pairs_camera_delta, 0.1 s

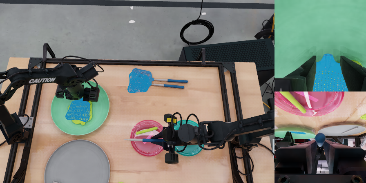R 65 188 907, -83 19 52, -3 92 -38, 12. L -253 34 1064, -1 38 92, 99 11 -3, 31. Camera 1021, 1 -37 -93

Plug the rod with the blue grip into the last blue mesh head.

R: rotation rx=+0.1 ry=+0.1 rz=-0.1 grip=-12 | L: position x=+0 y=+2 z=+0 rotation rx=-0.1 ry=-0.1 rz=+0.0 grip=+1
